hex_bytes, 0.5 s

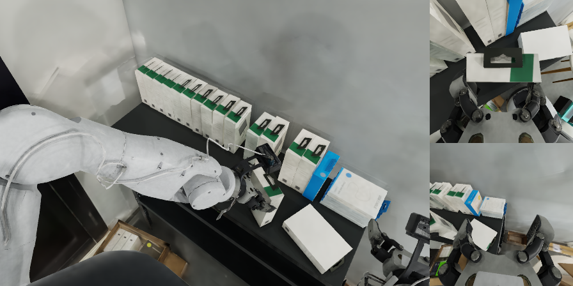R 380 564 215, 43 29 86, 89 1 -45, 120. L 126 694 382, 65 70 29, 41 0 -91, 106. Camera 812, 0 78 62, 100 0 0

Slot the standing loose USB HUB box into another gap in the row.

80080080080080080000085370A7686D07F391D4D7
